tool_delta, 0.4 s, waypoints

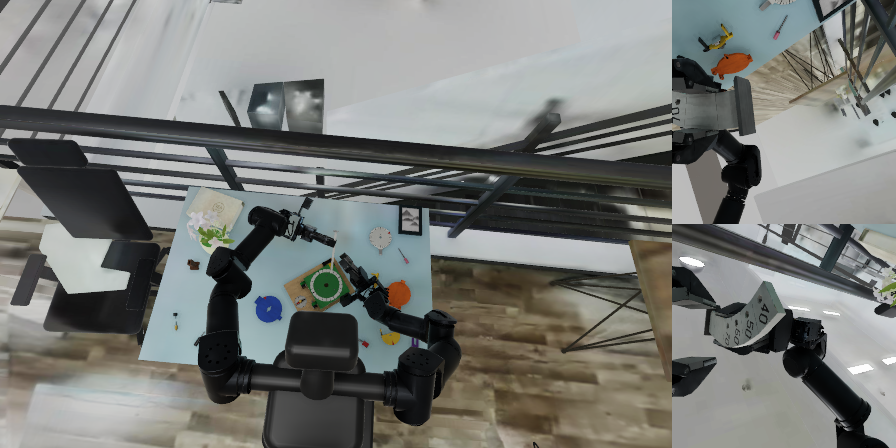R 51 1202 332, -64 -45 63, -6 -78 -62, 47. L 6 1170 387, 93 13 -35, -4 -90 -43, 33. Camera 1427, 2 93 37, 100 -2 0

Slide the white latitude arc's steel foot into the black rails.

R503499538500500500501 L503501499500500500467
